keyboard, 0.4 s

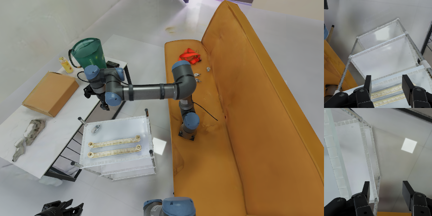R -361 867 545, -1 100 -7, 1 7 100, 48. L -350 726 -14, 9 94 33, -96 0 27, 45. Camera 1231, 0 85 52, 100 0 0

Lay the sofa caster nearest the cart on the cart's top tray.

R> a1 f18 w61 e2 L> x1
